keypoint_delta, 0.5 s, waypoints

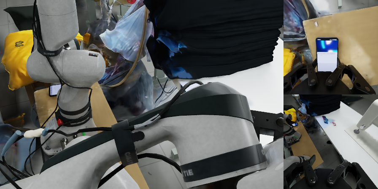R 220 529 346, 12 84 53, 97 0 -23, 89. L -360 951 1101, 0 100 0, 22 0 -98, 77. Camera 1465, 0 67 75, 100 0 0

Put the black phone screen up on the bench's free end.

R500500500505500499496500501 L500499500502501490497500513
